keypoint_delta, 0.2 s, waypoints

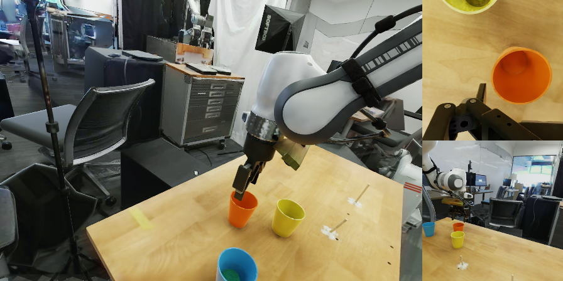R 158 342 430, 1 100 -1, -56 0 -83, 88. Camera 452, 8 44 89, 98 -19 0

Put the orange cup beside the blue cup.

R500527503501500505496500497
